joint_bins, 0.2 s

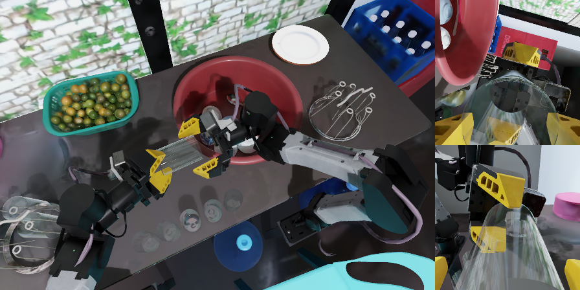R joints 24 82 46 34 -66 -1, 265 -27 286, -1 100 0, 100 1 -2, 94. L joints -30 65 42 13 37 -99, 260 43 287, 38 -91 -14, 28 -3 96, 58. Camera 41 4 808, 37 -17 -91, -41 -91 0

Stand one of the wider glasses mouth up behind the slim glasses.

128 128 128 128 128 128 144 127 128 128 129 126 128 143
